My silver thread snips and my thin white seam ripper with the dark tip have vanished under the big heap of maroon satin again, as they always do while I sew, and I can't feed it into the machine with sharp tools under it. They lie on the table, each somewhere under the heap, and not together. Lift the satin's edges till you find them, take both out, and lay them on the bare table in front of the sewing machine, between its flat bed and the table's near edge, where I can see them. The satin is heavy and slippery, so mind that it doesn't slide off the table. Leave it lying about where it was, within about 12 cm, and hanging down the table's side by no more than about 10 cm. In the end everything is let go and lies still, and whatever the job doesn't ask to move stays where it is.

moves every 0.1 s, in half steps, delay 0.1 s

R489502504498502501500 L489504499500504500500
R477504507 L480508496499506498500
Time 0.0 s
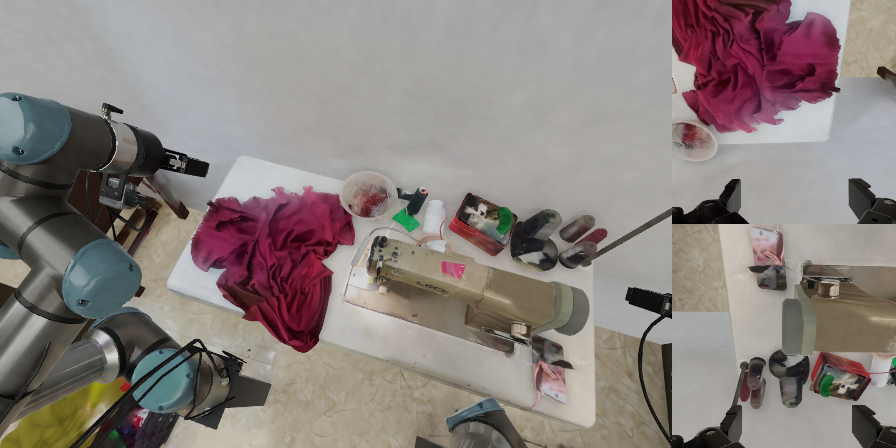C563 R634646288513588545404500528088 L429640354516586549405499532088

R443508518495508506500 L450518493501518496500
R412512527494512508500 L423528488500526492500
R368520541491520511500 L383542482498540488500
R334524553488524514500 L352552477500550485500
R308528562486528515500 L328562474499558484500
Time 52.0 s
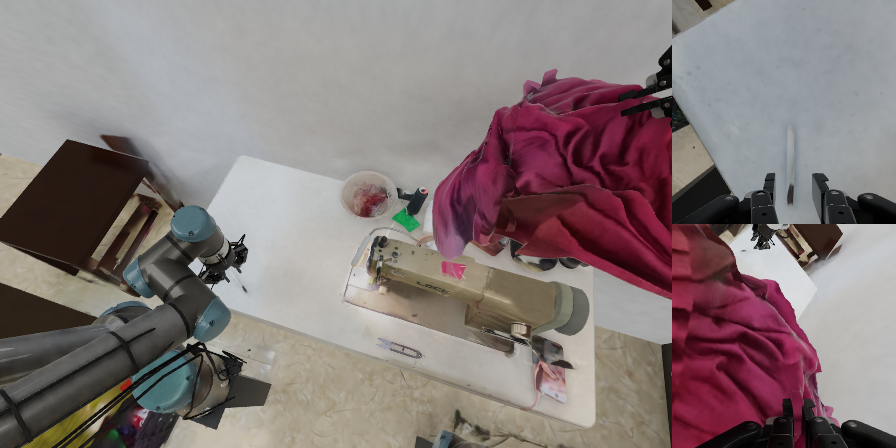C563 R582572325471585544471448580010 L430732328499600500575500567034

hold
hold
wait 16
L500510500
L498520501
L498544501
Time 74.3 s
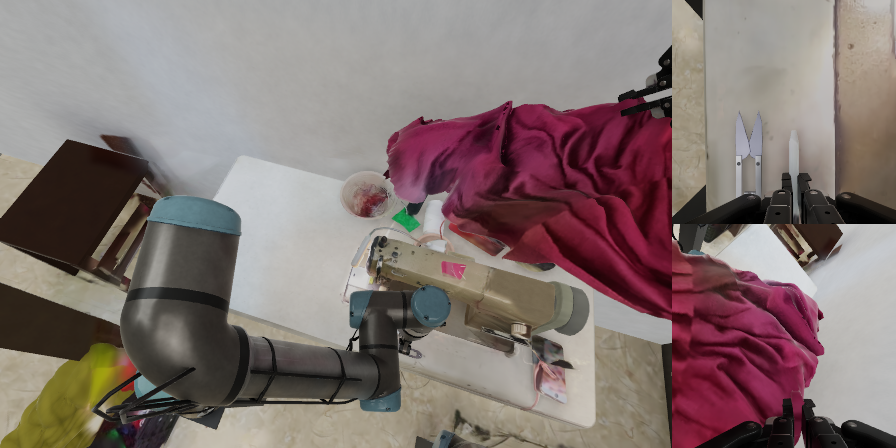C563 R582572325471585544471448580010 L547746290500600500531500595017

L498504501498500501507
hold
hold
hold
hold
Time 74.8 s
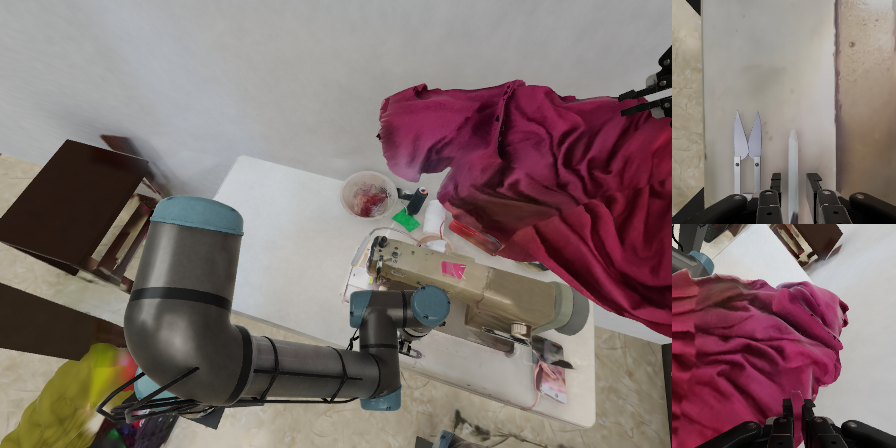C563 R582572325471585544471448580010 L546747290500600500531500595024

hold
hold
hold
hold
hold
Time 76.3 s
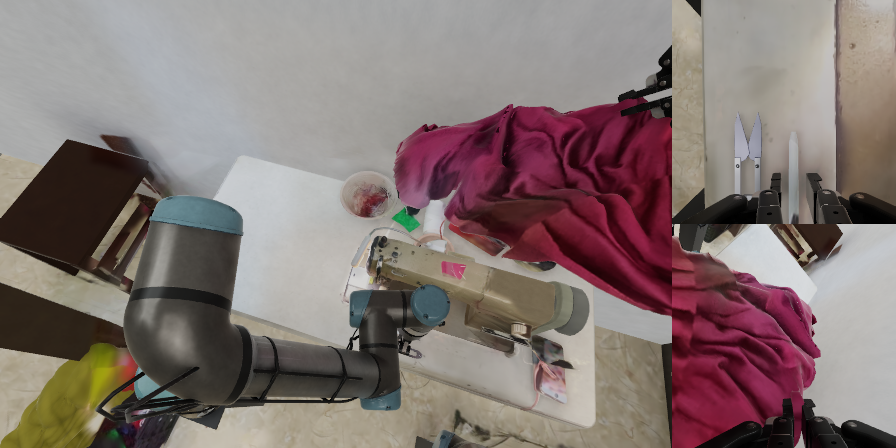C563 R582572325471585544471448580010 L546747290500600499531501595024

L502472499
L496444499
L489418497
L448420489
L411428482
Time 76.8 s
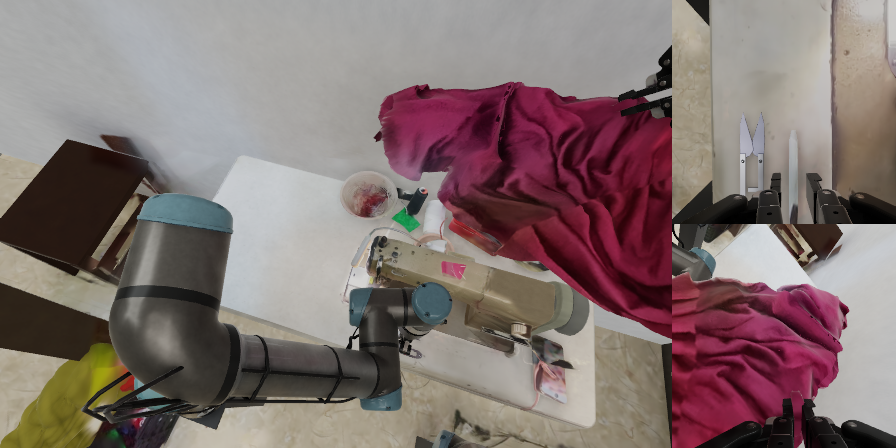C563 R582572325471585544471448580010 L546741290500600499531501595024

R489502504 L361448483
R475504506 L321466484
R438508517503500501491 L292478506
R405512523 L272486527
R358518536506500505491 L263492553
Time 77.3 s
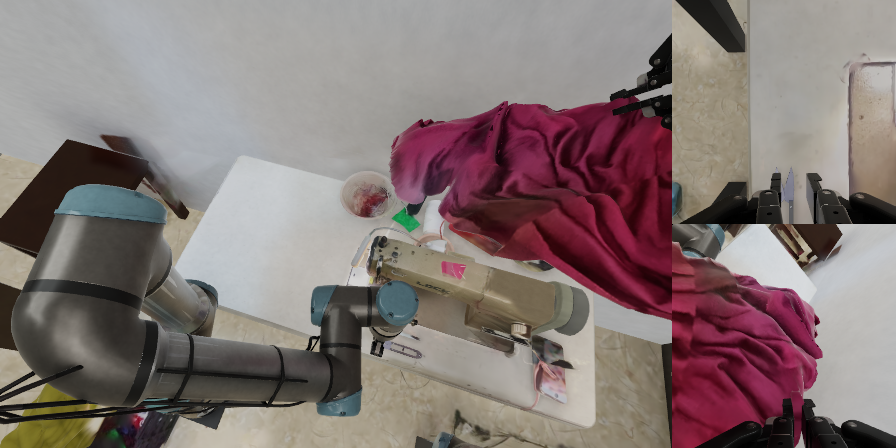C563 R579572326471585545471448580010 L525732288500600499531501595024

R323522544506500506491 L258494571
R298526550509500508491 L256494584502496499500
R280528554509498510491 L256492590502492499500
R272530554509498510491 L255490595501480496507
R268530555507498510491 L256488597500470494507
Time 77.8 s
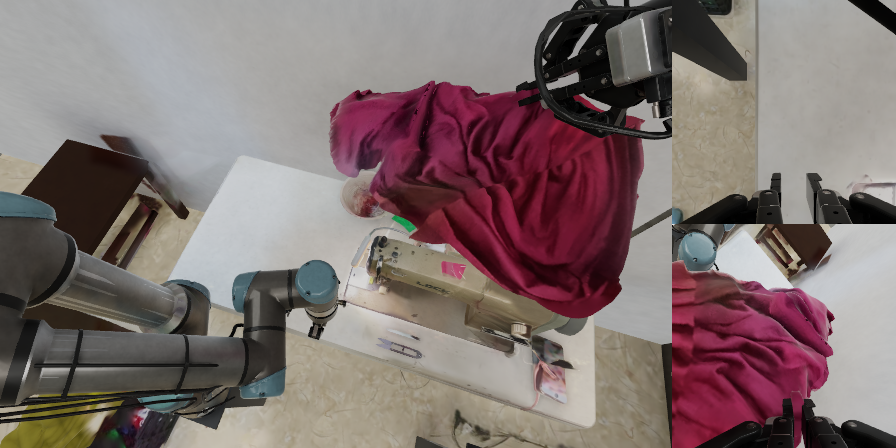C563 R554576333468582547473444578010 L489730299501600500529500596024

R267532558507498510491 L256486599500464492512
R267532558507500510491 L259484600499458490512
R265534558507500510491 L259482600501456489512
R265538558507500510491 L261480599501456489511
R269546557509500510491 L260474597500454487512
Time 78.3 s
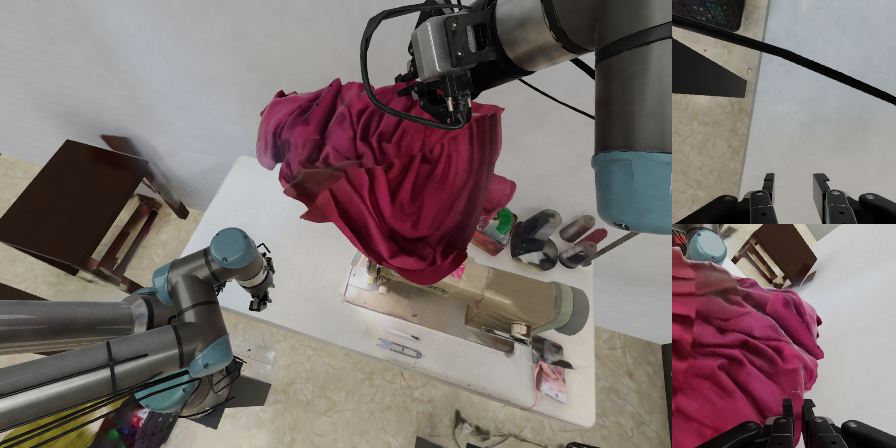C563 R515581343463578550475440576010 L449727317506600501509499600037

R270556557509500510491 L259468594500454487511
R279576556506500506491 L260454589500452485513
R284590554503500503491 L261440587499452484512
R296612553500500500491 L266422577499456471517
R307630552497500499491 L268408570500460458516
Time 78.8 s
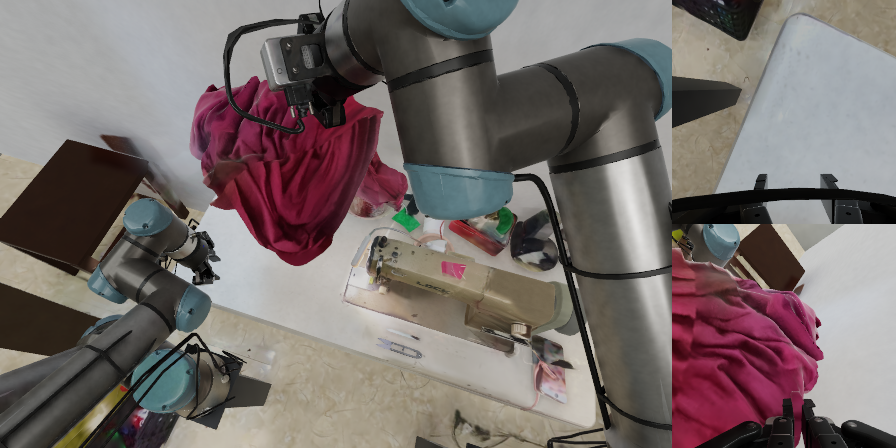C563 R485590351461575553477437574010 L417722330512599503486499599050

R331654544494498494491 L275386559500464446519
R352674537491496490491 L281368551501468437518
R390694524486490483491 L291356542503468434519
R423708514482486476491 L299346535504470432518
R457720503478482471491 L322358528504472438516
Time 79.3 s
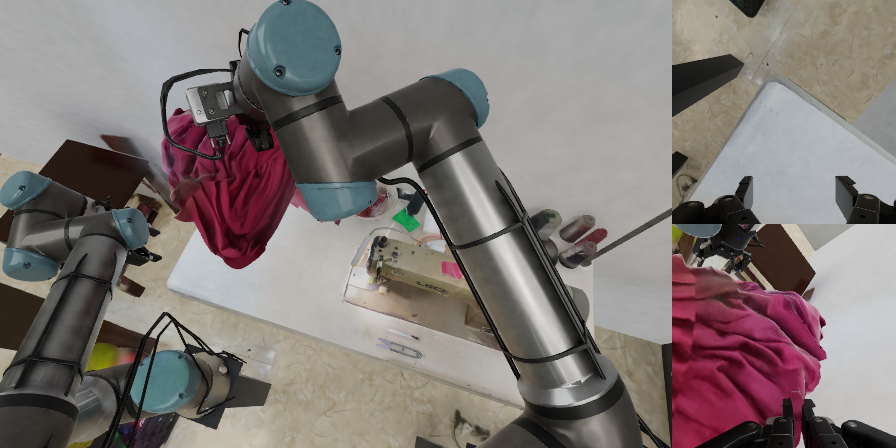C563 R461614357463579549473440576010 L385704339538592505469507595071

R482724495477480467491 L341370522504476444514
R503722484477480465491 L378398517503480457509
R519718475475480466491 L407424512503484468507
R536708466473486467491 L442452508502490479500
R548698458470490470491 L466472504502494487500
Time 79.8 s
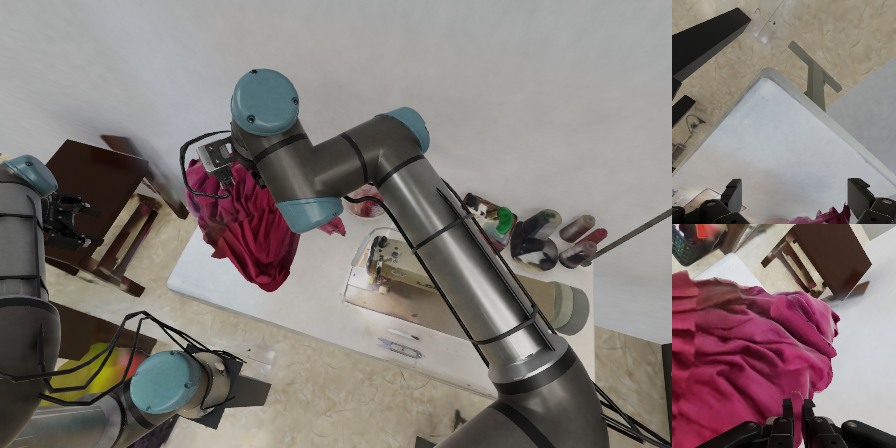C563 R459650356474590535456457579010 L362685342561578513461515591088

R559688448466496473491 L482486503500498494500
R566680444466500473491 L490494501
R570670443467502475491 L494498502
R570662443467504475491
R566654444468504477491
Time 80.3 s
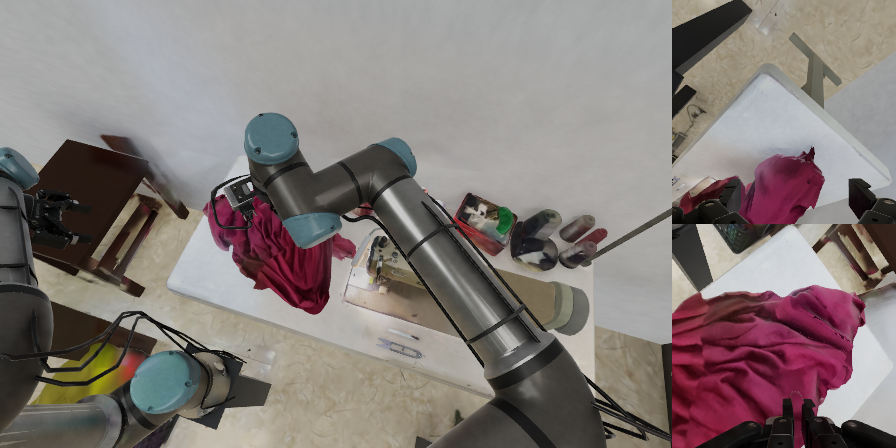C563 R466675349485597520450475583010 L360684342563577514460516590088

R563652447470506478491
R555644454470506478491
R546638459471508480491
R534632468473506481491
R523630474476506482491
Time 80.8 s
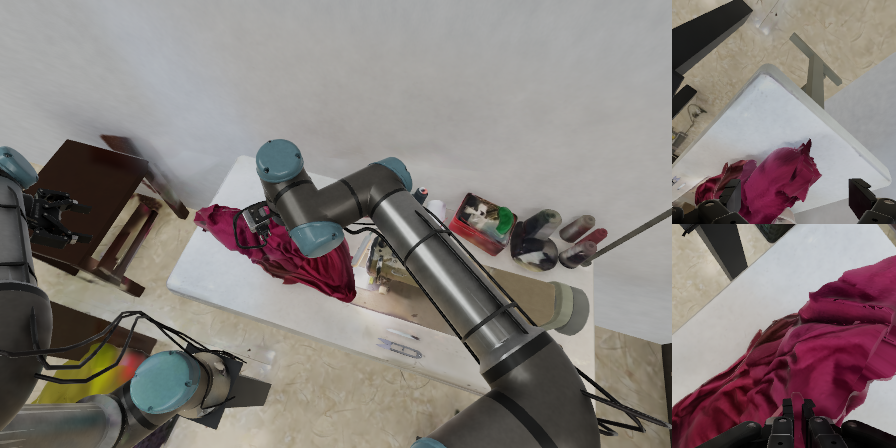C563 R475695342496600506451493587010 L360684343563577514460516590088

R506618486478506484491
R500500500500500500490
R500500500
R499476503505498503490
R499474503505498503491
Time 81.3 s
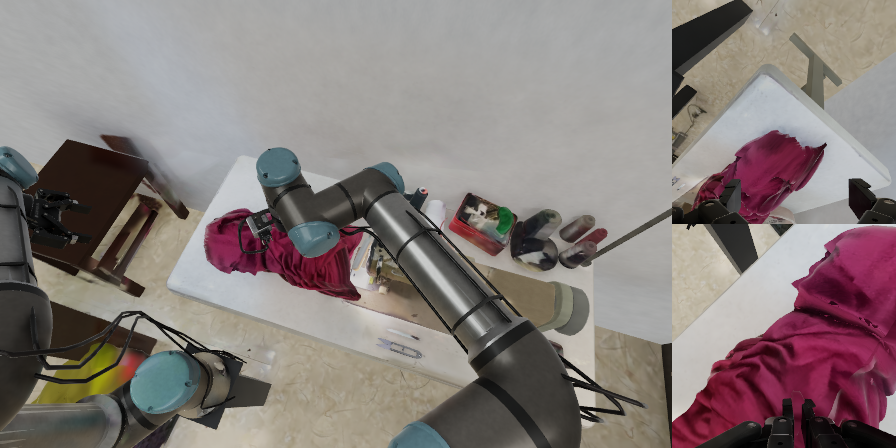C563 R475702341500600501452499588010 L360684343563577514460516590088

R500484500503500501491
R502492499501500502491
R502494499
hold
hold
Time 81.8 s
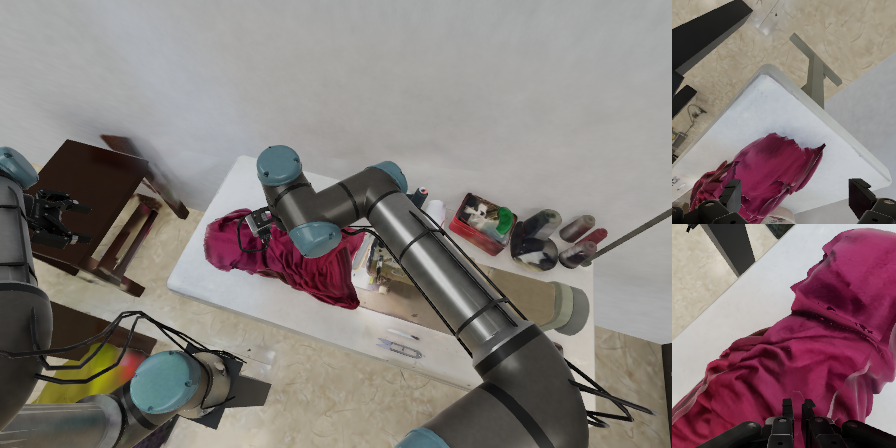C563 R475700341498600502452497588010 L360684343563577514460516590088

hold
hold
hold
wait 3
R492496494496500499491
R485492486491502499491
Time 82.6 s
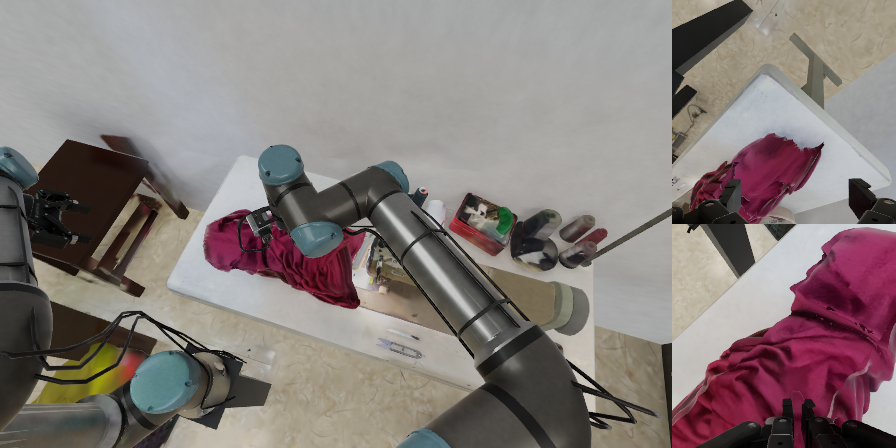C563 R476699341498600502452497588010 L360684343563577514460516590088

R467486466481504500491
R449486449471506501491
R436490434465506502491
R426496424461508502491
R435500432465506502491
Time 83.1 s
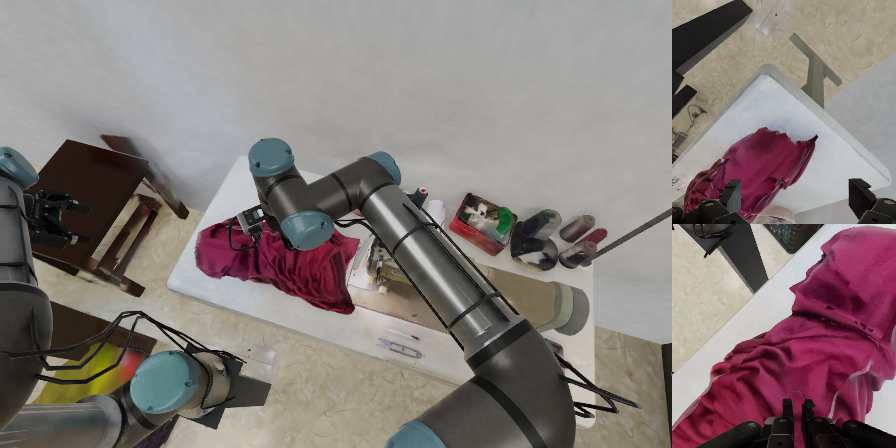C563 R470697336498600492453506588010 L360684342563577514460516590088

R444502440470506503491
R460502460480504502491
R475502474488502502491
R485502486492502500491
R491502492
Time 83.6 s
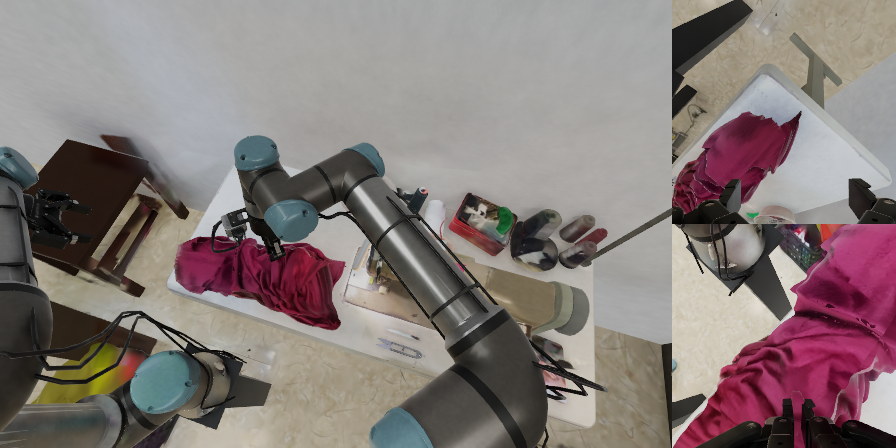C563 R463697328496598478456518588010 L360684342563577514460516590088

R495502497
R497502499
hold
hold
hold
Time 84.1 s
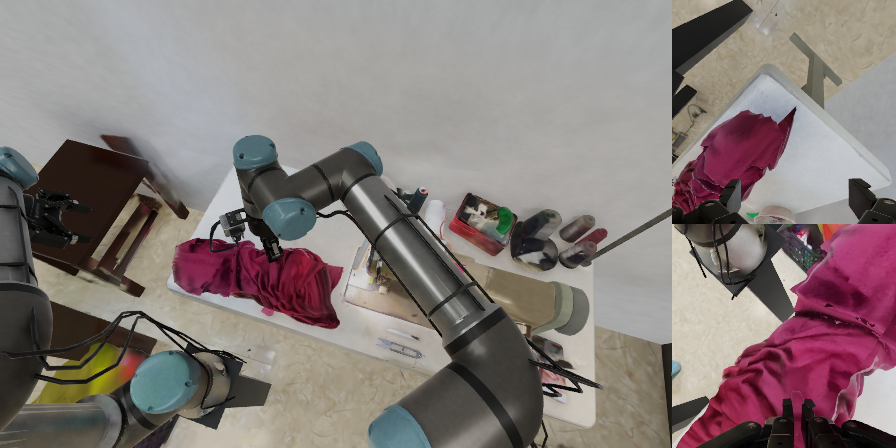C563 R462697327496597477456519588010 L360684342563577514460516590088

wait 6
R503508510
R507516521502500499491
R515534541504500499491
R521548561505500496491
R524560572507500496491
R527566580509500495491
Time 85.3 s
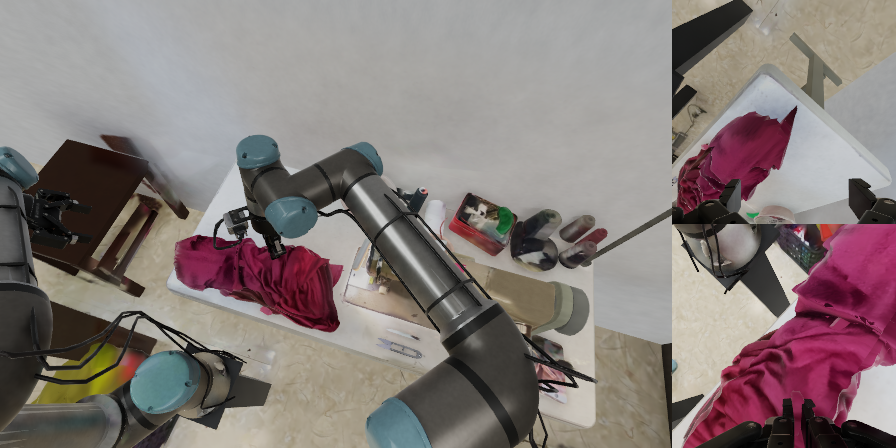C563 R464701331496597478456518588010 L360684343563577514460516590088

R527570580511502496491
R527572580511502496491
R526574576512502498491
R526576569512504498491
R524576564511504496491
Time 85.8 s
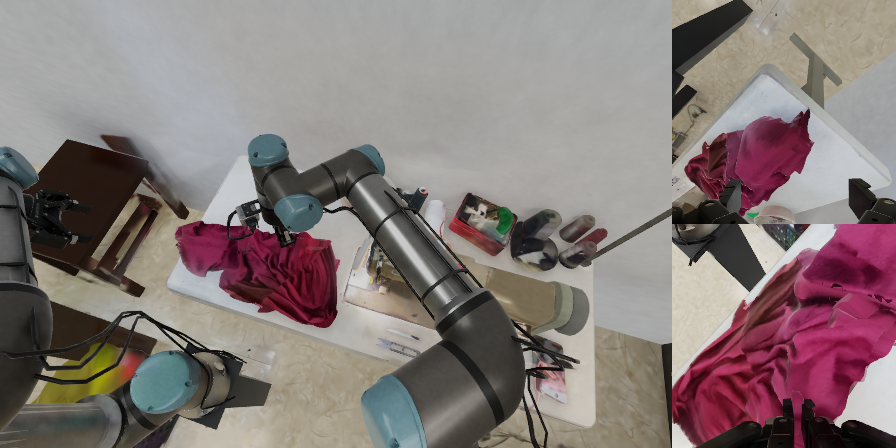C563 R467710343498599484457514589010 L360684343563577514460516590088

R522576556510504497491
R520576550510504497491
R520578544508504498491
R518572536506502498491
R516564533506502498491
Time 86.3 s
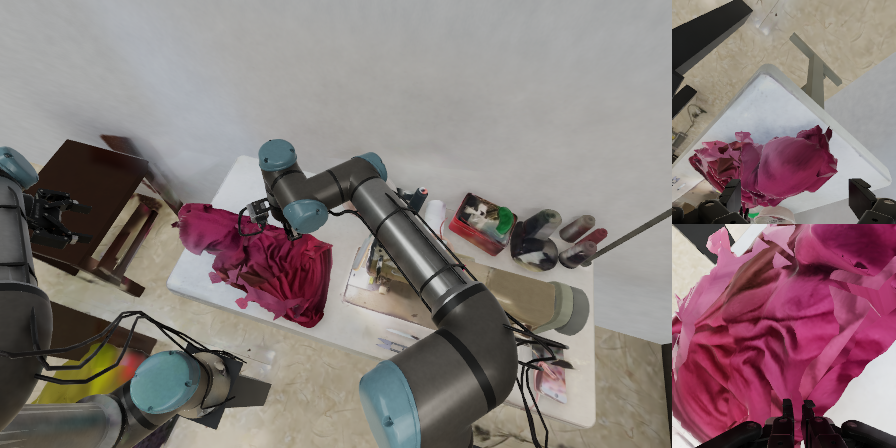C563 R470720352498600490459508591010 L360684343563577514460516590088

R513554527
R512546524503500497491
R509536516
R507526510
R506518505
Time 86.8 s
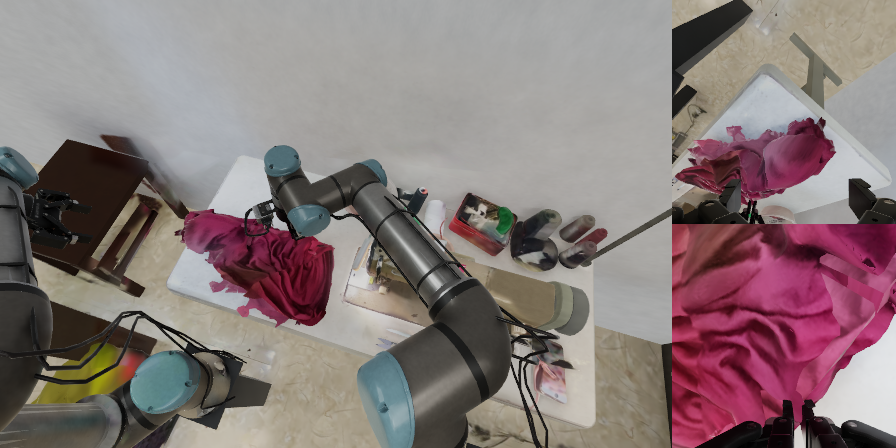C563 R472727356499600493459506591010 L360684343563577514460516590088

R503512501
R503508501
R502506499
R502504499
hold
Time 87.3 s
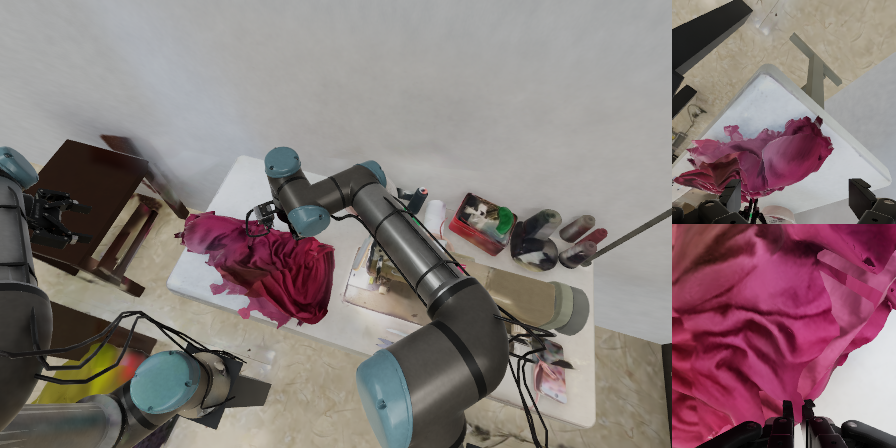C563 R472729357499600493459506591010 L360684343563577514460516590088

hold
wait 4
R503496510
R505496517499500503491
R513492536496500501491
R519490553492502502491
